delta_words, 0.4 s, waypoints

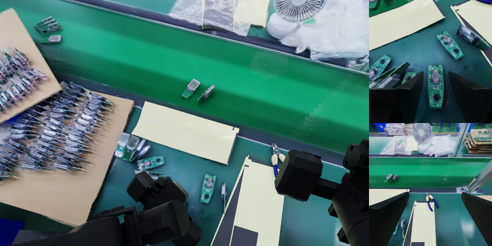R 235 379 101, 24 65 72, 95 -1 -32, 86. L -16 625 81, 43 79 45, 71 1 -70, 41. Camera 654, 0 91 41, 100 0 0

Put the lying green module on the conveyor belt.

R right 0 tipaway 0 L right 1 down 10 away 1 tipaway 0 close 23
